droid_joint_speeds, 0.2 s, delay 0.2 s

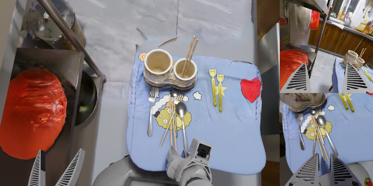R joints 65 -10 -152 -141 -167 45 -14, 364 -66 58, 31 11 -94, -24 -95 -19, 35. L joints 126 -17 -9 -163 -16 23 -14, 333 257 230, 92 -1 -38, 11 -95 30, 119. Camera 374 3 857, 22 9 -97, 9 -99 -7

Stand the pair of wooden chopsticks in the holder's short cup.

[0.06, 0.34, -0.03, 0.16, -0.06, -0.24, -0.08, 0.70, 0.00, 0.00, 0.00, 0.00, 0.00, 0.00, 0.00, 0.01]
